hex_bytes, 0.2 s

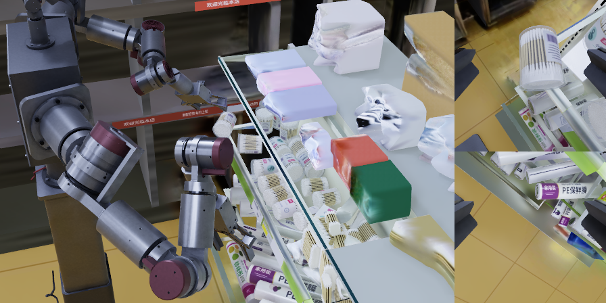R 20 1150 1098, 31 95 7, 79 -21 -57, 82. L -47 1171 1772, 36 73 57, 92 -18 -35, 83. Camera 1283, 0 61 80, 100 0 0

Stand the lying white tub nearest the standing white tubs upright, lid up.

8008008008008008000227AD8998A68268A3729003
